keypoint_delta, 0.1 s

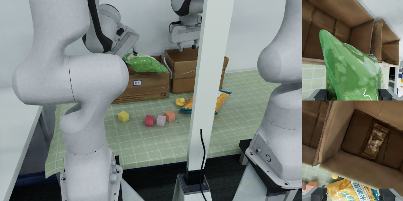R 175 439 1116, 5 99 -15, 87 3 49, 59. L -91 437 994, 64 71 28, 66 -70 28, 52. Camera 691, 0 55 83, 100 0 0

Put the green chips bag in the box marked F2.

R486500466502500495503500511 L501501534496506497500498500
